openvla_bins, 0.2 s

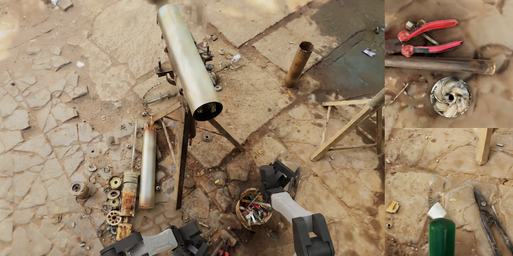R 382 246 1217, 52 -23 83, 74 60 -30, 60. L -17 529 1130, 40 66 64, -58 72 -38, 74. Camera 1387, 1 -46 -89

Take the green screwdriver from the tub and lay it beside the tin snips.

130 127 130 128 128 128 206 128 128 128 128 128 128 254
